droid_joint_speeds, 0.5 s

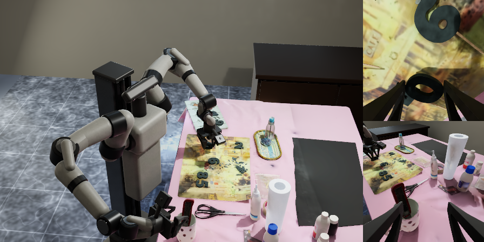R joints -70 92 -75 -96 77 -23 -80, 421 -270 234, 18 95 -27, 98 -19 1, 57. L joints -111 106 -120 -135 65 68 -10, 173 311 44, 0 0 -100, -44 -90 0, 49. Torso joints 440. Base. Camera 1005 -1073 1285, -48 67 -56, 81 58 0

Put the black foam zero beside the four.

[0.00, 0.00, 0.00, 0.00, 0.00, 0.00, 0.00, 0.36, 0.03, -0.03, -0.05, 0.02, 0.03, -0.08, 0.09, 0.53, 0.000, 0.000, 0.000, 0.000]
